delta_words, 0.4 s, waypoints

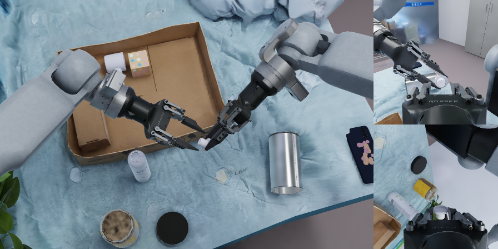R 48 798 296, -67 40 -63, 14 -76 -63, 31. L 25 788 304, 86 41 -30, -34 2 -94, 43. Camera 1023, 0 92 40, 100 0 0

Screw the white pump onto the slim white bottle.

R close 15 L right 4 down 1 near 4 tipaway 0 close 4
